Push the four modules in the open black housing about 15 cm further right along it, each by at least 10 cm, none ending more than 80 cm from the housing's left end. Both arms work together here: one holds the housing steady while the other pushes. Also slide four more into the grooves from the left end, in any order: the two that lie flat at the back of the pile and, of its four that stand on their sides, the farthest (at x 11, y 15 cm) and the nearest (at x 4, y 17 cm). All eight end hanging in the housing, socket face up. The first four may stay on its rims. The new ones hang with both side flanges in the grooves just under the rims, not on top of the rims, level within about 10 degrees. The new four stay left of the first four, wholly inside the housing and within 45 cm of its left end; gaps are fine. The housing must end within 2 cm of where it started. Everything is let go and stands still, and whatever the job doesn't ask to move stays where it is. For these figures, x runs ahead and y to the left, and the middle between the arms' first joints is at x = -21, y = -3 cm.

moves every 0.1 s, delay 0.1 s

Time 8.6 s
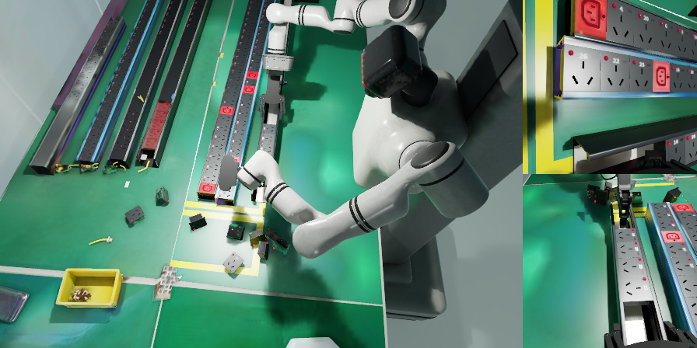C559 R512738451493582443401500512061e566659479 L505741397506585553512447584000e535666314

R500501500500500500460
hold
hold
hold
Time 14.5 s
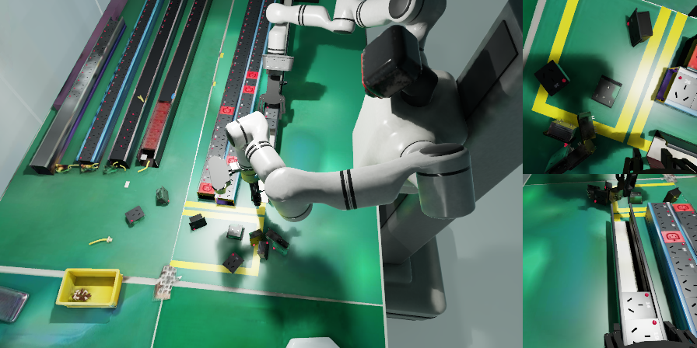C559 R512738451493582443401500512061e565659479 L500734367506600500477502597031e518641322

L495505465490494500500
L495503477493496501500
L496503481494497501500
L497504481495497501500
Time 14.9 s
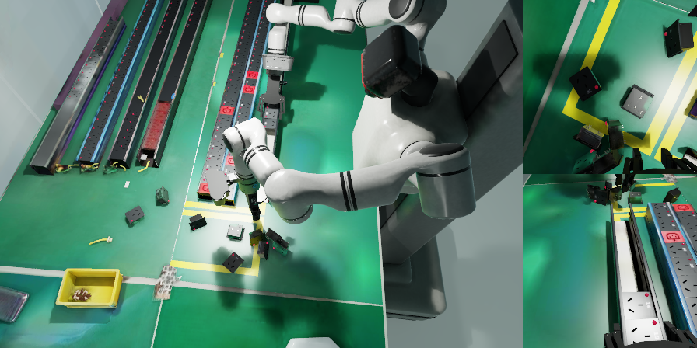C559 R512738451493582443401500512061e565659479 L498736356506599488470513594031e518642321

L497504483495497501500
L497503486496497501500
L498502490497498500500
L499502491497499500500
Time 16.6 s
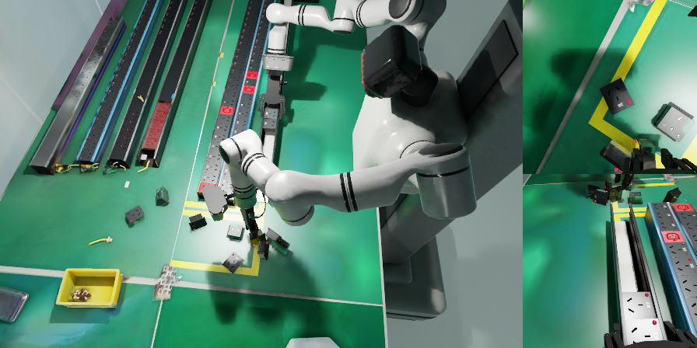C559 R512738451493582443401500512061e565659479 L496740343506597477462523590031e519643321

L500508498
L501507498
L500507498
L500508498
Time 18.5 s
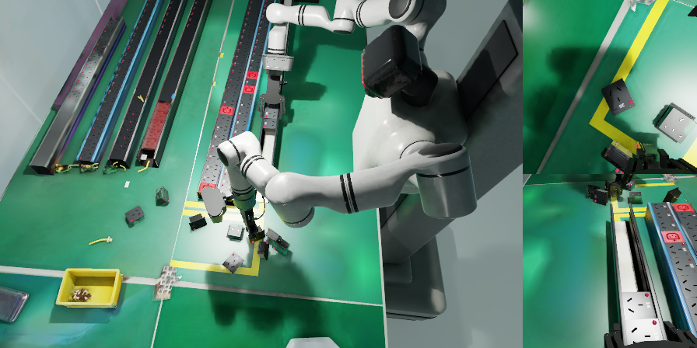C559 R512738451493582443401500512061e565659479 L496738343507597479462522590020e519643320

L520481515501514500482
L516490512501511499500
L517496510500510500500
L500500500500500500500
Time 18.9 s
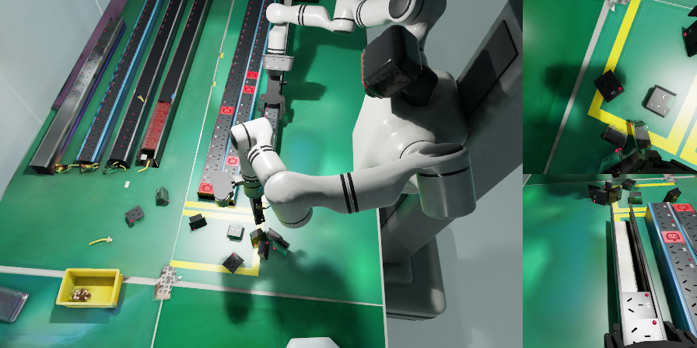C559 R512738451493582443401500512061e565659479 L502732348504598479476521595000e518640318

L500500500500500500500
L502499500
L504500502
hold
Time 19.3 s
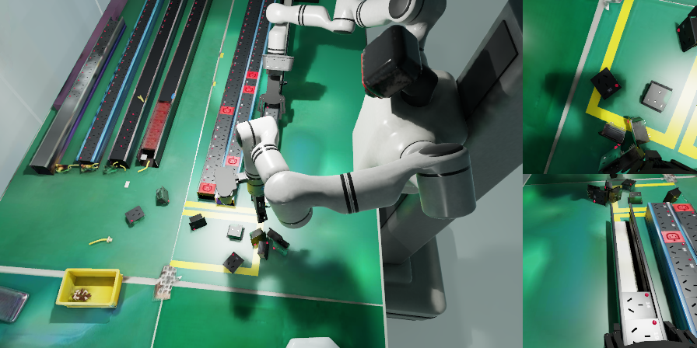C559 R512738451493582443401500512061e565659479 L503732349503598479478521595000e518640318

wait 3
L496505497499494500531
L493510494499490501531
L493510496500490501524
L497506498500494500506
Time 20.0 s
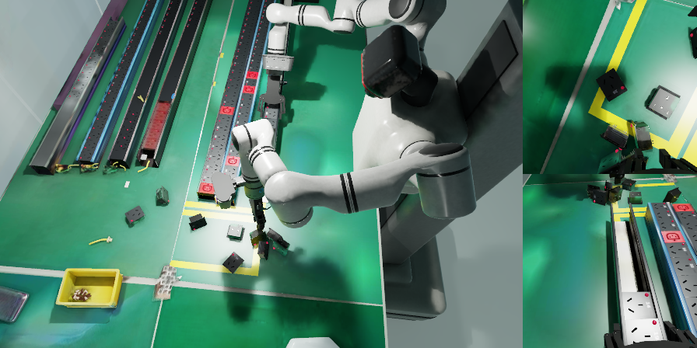C559 R512738451493582443401500512061e565659479 L501734347505597478469522592028e518641319

L498505499500495500500
L497506499500495501500
L496506498500494501500
L496506497500494500500
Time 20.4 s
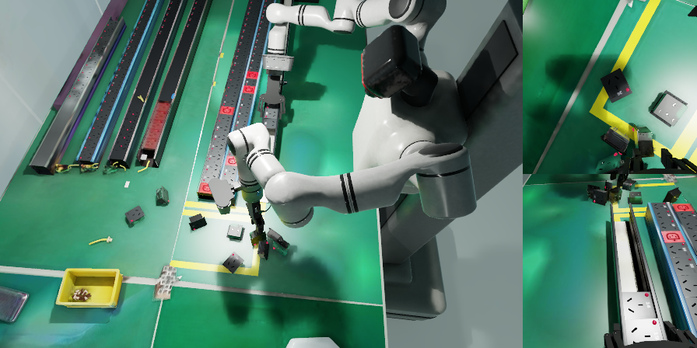C559 R512738451493582443401500512061e565659479 L500736346506597478461522589031e518642320

L496506497500494500500
L497505499500495500500
L499503500
hold
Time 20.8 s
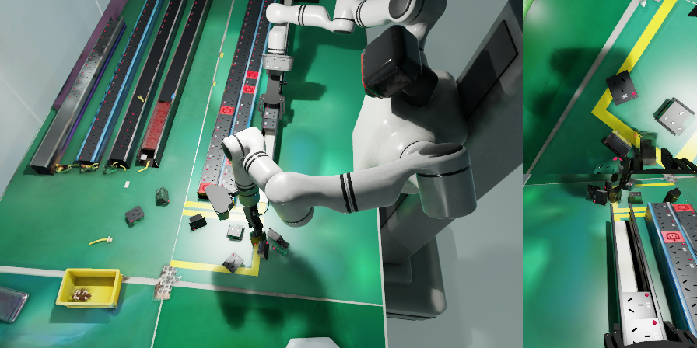C559 R512738451493582443401500512061e565659479 L499739345507597478455523586031e519643320

hold
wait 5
L500506500
L500511500501499500500
L501509500
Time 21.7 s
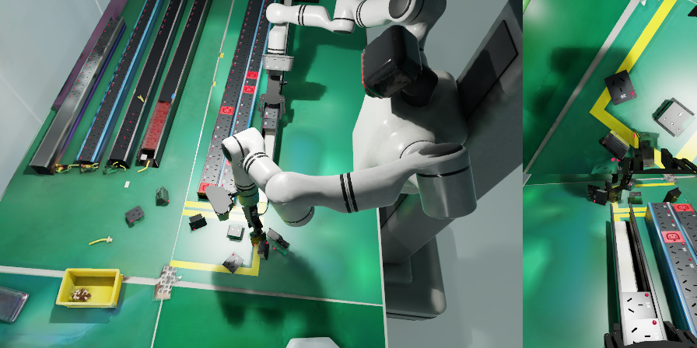C559 R512738451493582443401500512061e565659479 L499740345507597479454522586031e519644321

L501507498
L500507498
L501507498
L501507498
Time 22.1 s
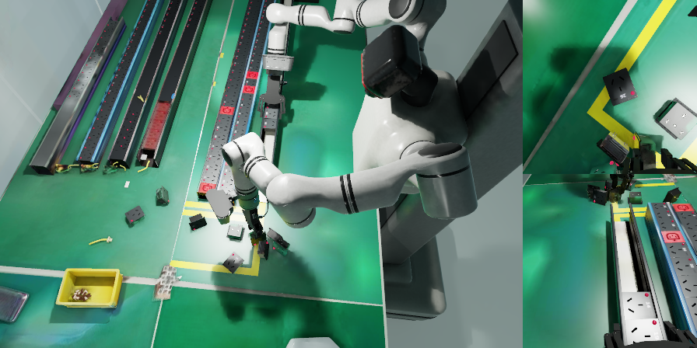C559 R512738451493582443401500512061e565659479 L499743345507598479453522586031e520645321

L501507498
L501507498
L501504499500500500469
L500501499500500500469
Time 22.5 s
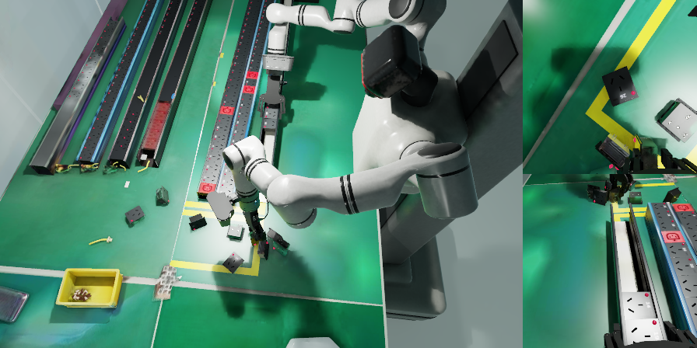C559 R512738451493582443401500512061e565659479 L499746344507598479453522586026e520647321

L500500499500500500479
L500500499500500500479
L500500499500500500479
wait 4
L498494500
L497487500
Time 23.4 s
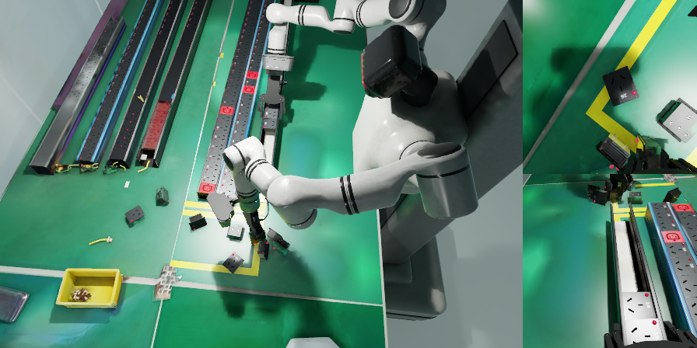C559 R512738451493582443401500512061e565659479 L499746344507598479453522586021e520646320

L496477501
L497471501
L503473506500507501490
L509477511501513500490
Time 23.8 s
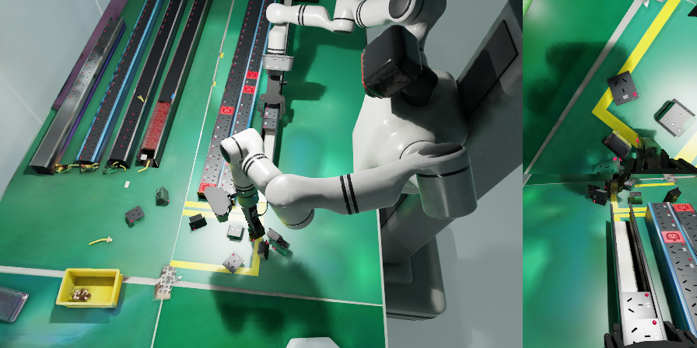C559 R512738451493582443401500512061e565659479 L499737345507598479455522587021e518642319

L516486516501516499490
L519493518501517499490
L522500521501518499490
L522504520501518500490
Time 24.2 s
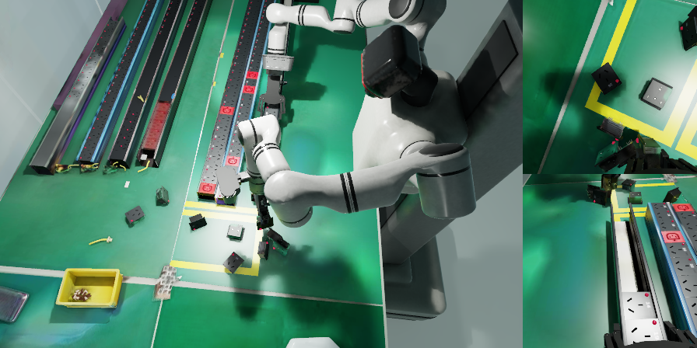C559 R512738451493582443401500512061e565659479 L506732351503598480476521595021e518640319

L518512518501518499490
L513517514500516499490
L508513510500511500490e505513508
L505512507501509500490e505512505
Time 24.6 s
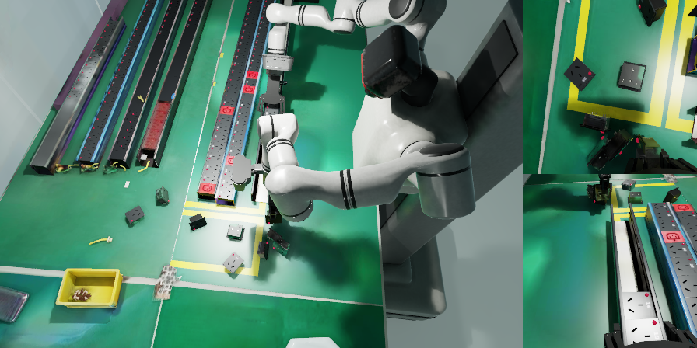C559 R512738451493582443401500512061e565659479 L512737357499598480499520598021e519643323

L505513503500508499490
L504512504500507499490
L502507504500504500490
L501506502
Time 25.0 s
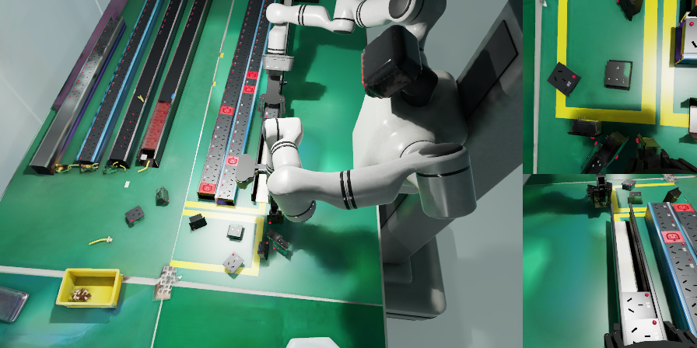C559 R512738451493582443401500512061e565659479 L513741358498598480509520597021e520647325

L501507501
L501506501
L501506502
L500507501
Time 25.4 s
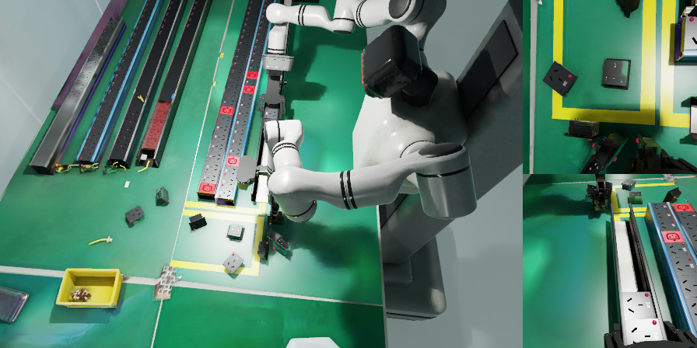C559 R512738451493582443401500512061e565659479 L514744358498598480510520597021e521648325

L501507501
L501504501
hold
hold
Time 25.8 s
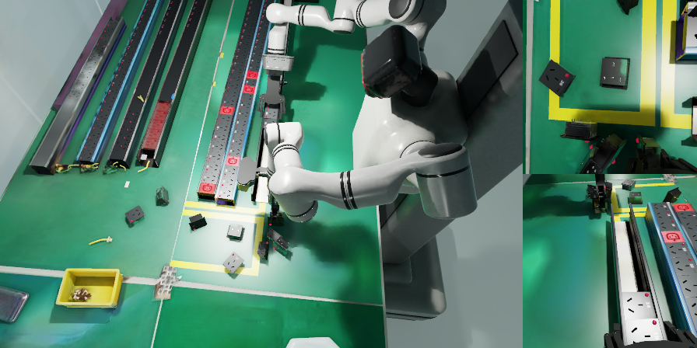C559 R512738451493582443401500512061e565659479 L514746359498598480510520597021e521649326

hold
L500500501500501500514
L499500500500500500511
L499500500500500500509
hold
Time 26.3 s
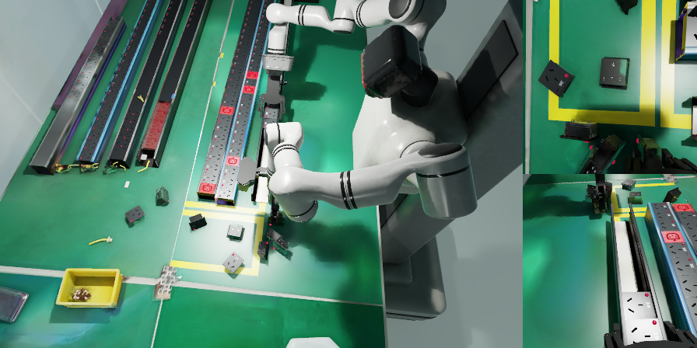C559 R512738451493582443401500512061e565659479 L514746359498598480510520597031e521649326

hold
hold
L500489502501501500530
L501478503502501500530
L499482499508505499519
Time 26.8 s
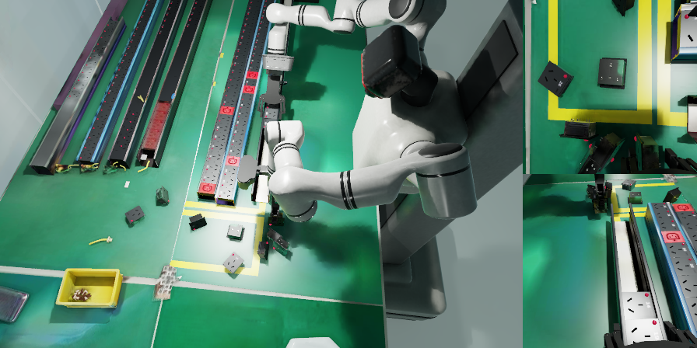C559 R512738451493582443401500512061e565659479 L514743360498598481512519598050e521648324

L498490496514510497500
L497494492515509497500
L497495492515508498500
L498495492515509499500
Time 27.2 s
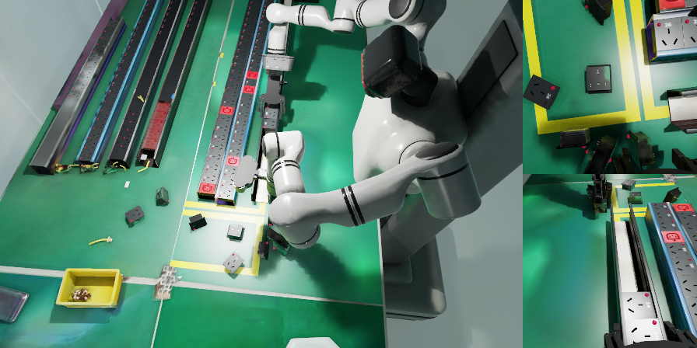C559 R512738451493582443401500512061e565659479 L514739360500600501527499596061e522645308

L498495491515509500500
L499497491516508500500
L499498491516508500500e529504458
L500499492509524505500
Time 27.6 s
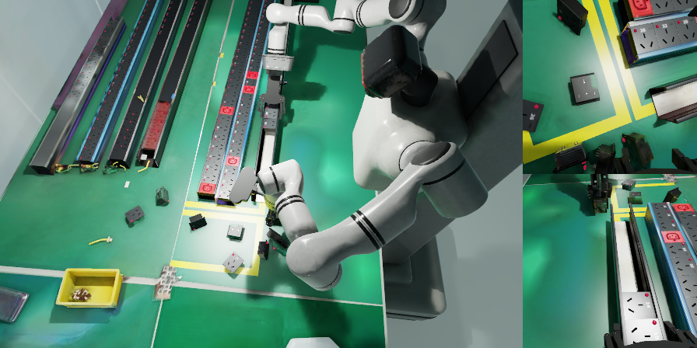C559 R512738451493582443401500512061e565659479 L514737358502597525543477587061e528644291

L501501495503539511500
L500499500501544513500
L499499500501544514500
L499499500502544514500e500498498
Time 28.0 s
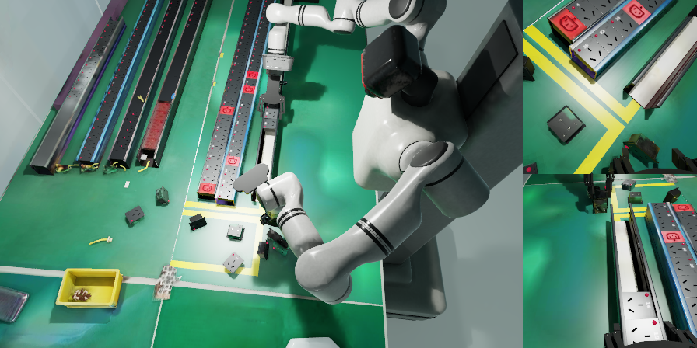C559 R512738451493582443401500512061e565659479 L514737357503596529587483546061e531643286

L500499499501544513500e501499498
L501500499501544513500
L501500499501544513500
L500500499501544514500
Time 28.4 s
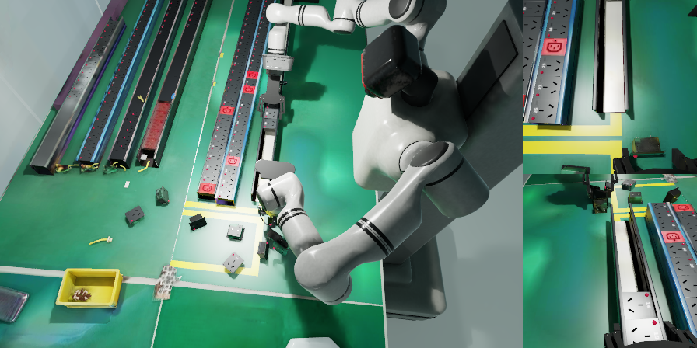C559 R512738451493582443401500512061e565659479 L514737357503596529598503478061e531642286

L499499500501544514500
L499499499501544513500
L499499499501544513500
L499500499501544514500e501500498
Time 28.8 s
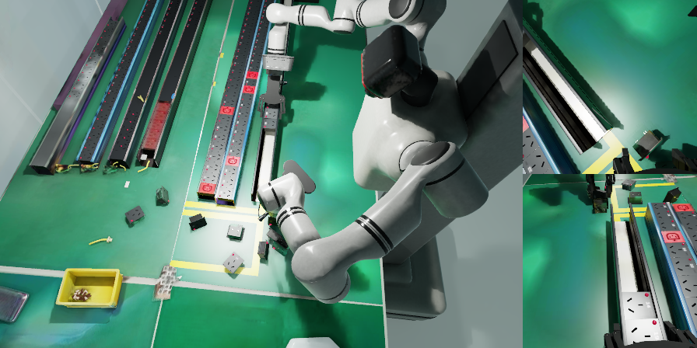C559 R512738451493582443401500512061e565659479 L514737357503596529558522421061e529639286

L499499499502544514500e502501498
L502501499501544513500
L501500499501543513500
L499499500501544513500
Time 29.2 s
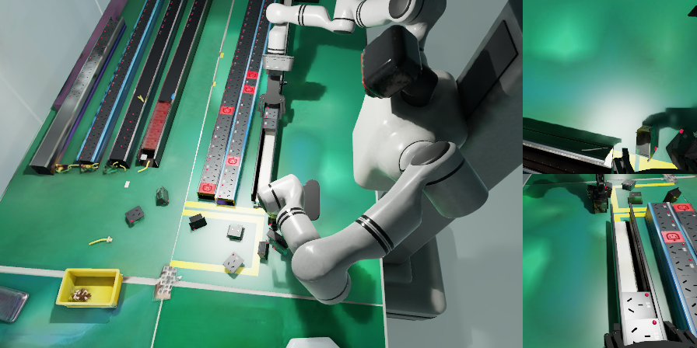C559 R512738451493582443401500512061e565659479 L514737357503596529488529405061e529638286

L499500499501544513500
L499500500501544513500e500500500
L499499499501544513500e501501499
L501500499501544513500
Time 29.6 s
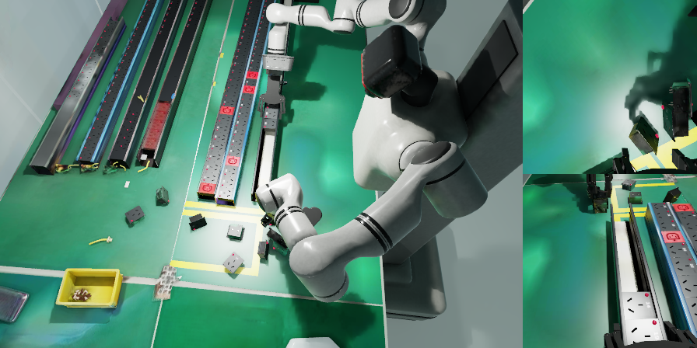C559 R512738451493582443401500512061e565659479 L514736357503596529425521438061e528636286

L501501499501543513500
L500500497508528509500
L500500496514513504500
L500503490515506501500
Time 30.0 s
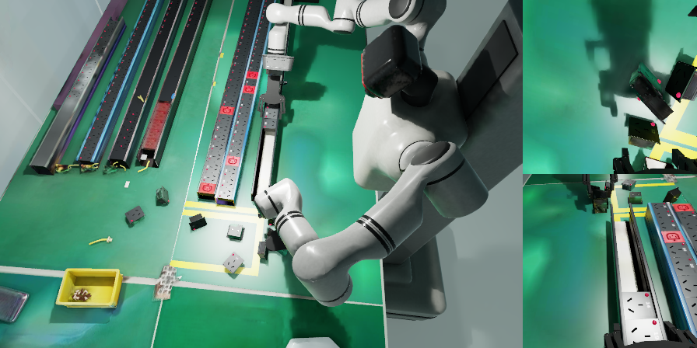C559 R512738451493582443401500512061e565659479 L514736357503593536401508488061e531637284

L500503492516506501500
L501504493516506502500
L504505495517507502500
L506505497517507502500
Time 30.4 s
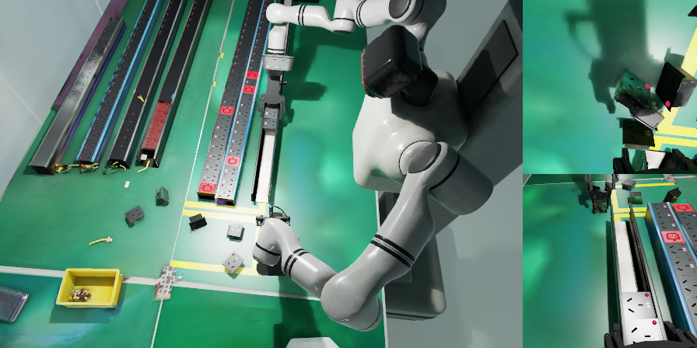C559 R512738451493582443401500512061e565659479 L512737354505583556400503503061e542644276

L506505498517506502500
L505503501510503500500
L505501503503499497500
L502499503
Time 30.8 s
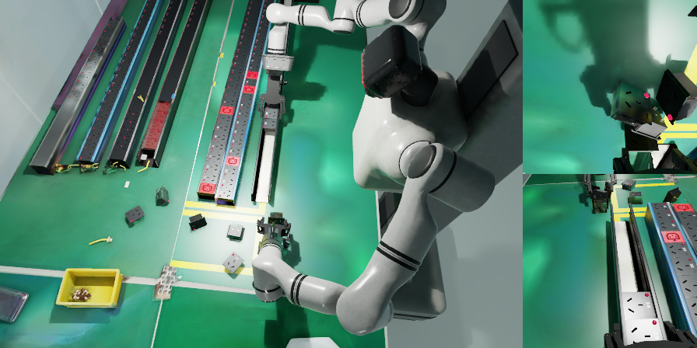C559 R512738451493582443401500512061e565659479 L513739353507572569401499511061e549653276

hold
hold
L503504501500502499500
L505508501500504499500
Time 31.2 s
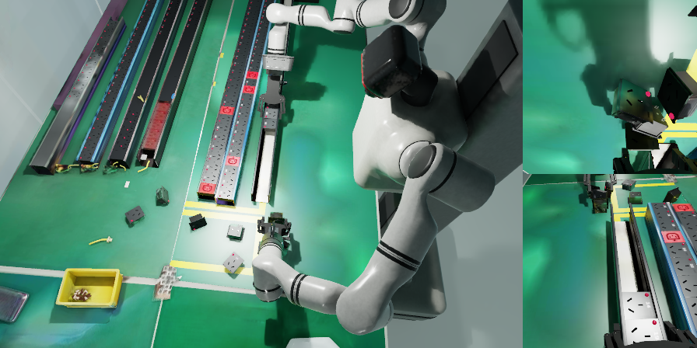C559 R512738451493582443401500512061e565659479 L514739353508572569401500511061e549653276

L504505502500503499500
L502504505
L501505505
L502506505
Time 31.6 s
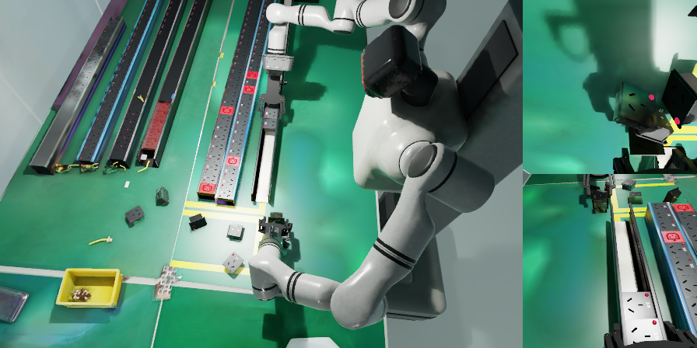C559 R512738451493582443401500512061e565659479 L515741354511572569401501514061e547655279

L501506504
L501506504
L501506505
L500504503
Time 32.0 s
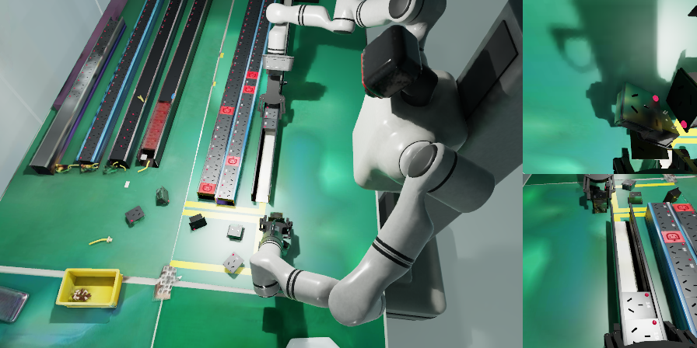C559 R512738451493582443401500512061e565659479 L515744356511572569401501514061e547656280

L500501501500501500460
L500500499500500500460
L500500500500500500460
L500500500500500500460
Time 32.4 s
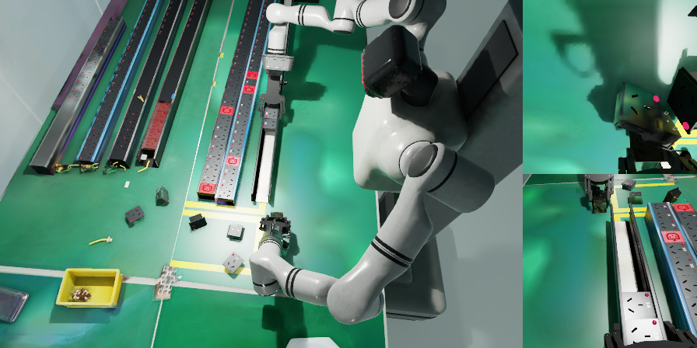C559 R512738451493582443401500512061e565659479 L515744357511572569401501515048e547657281

L500500500500500500460
hold
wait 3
L498491500500501501490
L495482501500502502490
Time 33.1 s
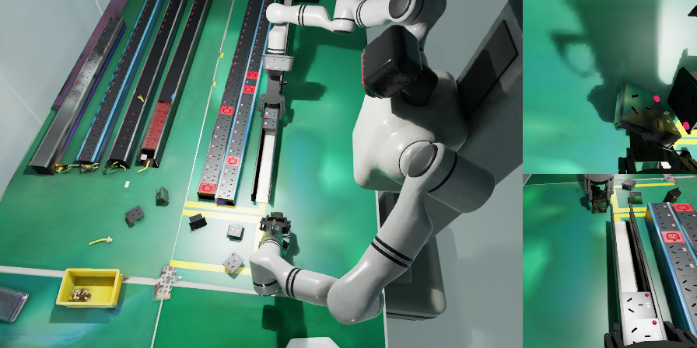C559 R512738451493582443401500512061e565659479 L515744357511571569401501515048e547656280

L489482500499506509490
L486486500499510514490
L482491501499510515490
L481494502499510515490
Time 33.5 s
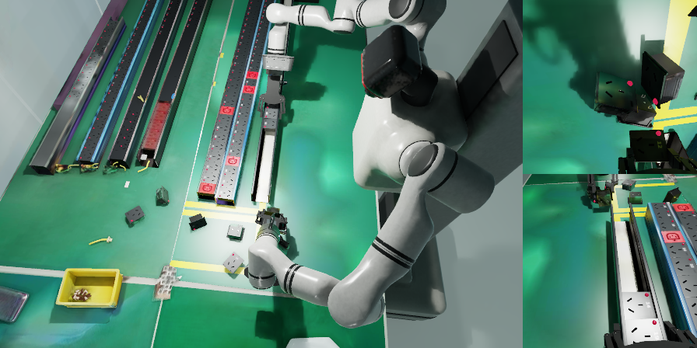C559 R512738451493582443401500512061e565659479 L511737358508573568404487525048e546653279

L489497502500522523490
L496499500502533530490
L501500501502535530490
L502501500502534530490
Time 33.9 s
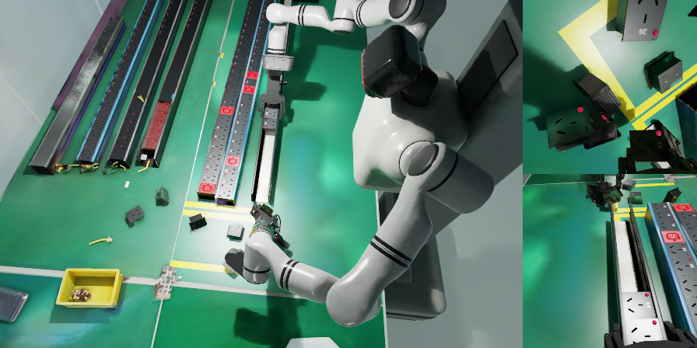C559 R512738451493582443401500512061e565659479 L507736358505574567432454557048e545653279

L502501501503535531490e508511503
L502501500502535531490e508512504
L504502500502535530490
L503501501502535530490
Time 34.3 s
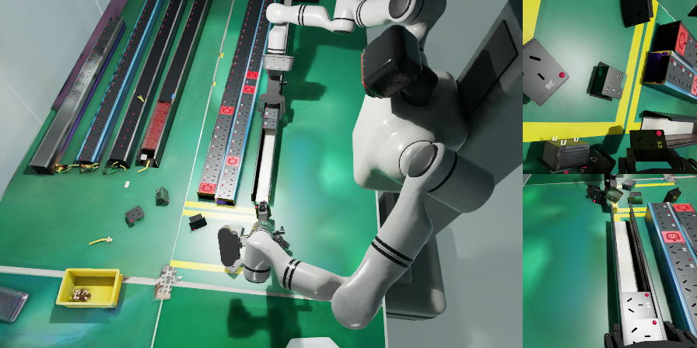C559 R512738451493582443401500512061e565659479 L507736358505574567498433575048e547657280

L502501500502534530490
L502500501503534531490
L501500500503535531490
L501501500502535530490
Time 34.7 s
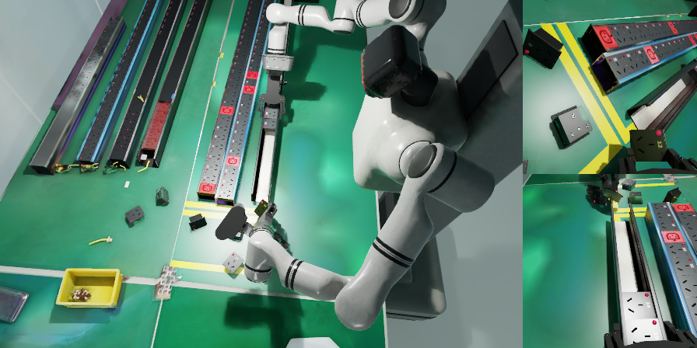C559 R512738451493582443401500512061e565659479 L507736358505574567565447554048e548658281

L501501500502534530490
L501500501503534531490e506508504
L494504502501524523490e502509507
L490508504499513514490
